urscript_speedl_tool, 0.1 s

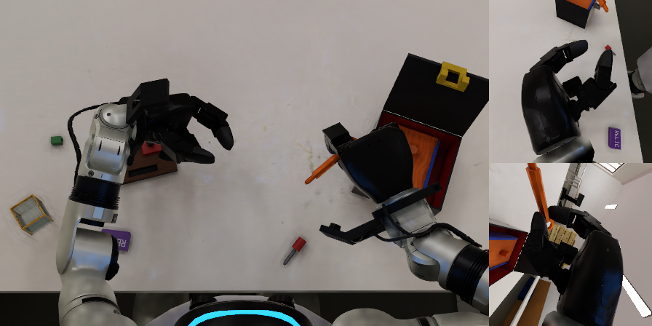R 132 747 285, -15 84 53, -59 -51 63, 9, tips 6 78 128, 5 95 125, -40 44 61. L -46 751 290, 75 -2 -66, -62 -36 -70, 28, tips -3 -70 130, -3 -103 133, -41 -42 56. Camera 874, -1 94 34, 100 1 0

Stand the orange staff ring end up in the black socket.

speedl(in_tool([0.053, 0.058, 0.011, -0.33, 0.08, -0.59]), a=5) # right
rq_move(255) # right
set_thumb([0.000, 0.000, 0.000]) # right
set_index([0.000, 0.000, 0.000]) # right
set_middle([0.000, 0.000, 0.000]) # right
speedl(in_tool([0.000, 0.000, 0.000, 0.00, 0.00, 0.00]), a=5) # left
rq_move(190) # left
set_thumb([0.000, 0.000, 0.000]) # left
set_index([0.000, 0.000, 0.000]) # left
set_middle([0.000, 0.000, 0.000]) # left
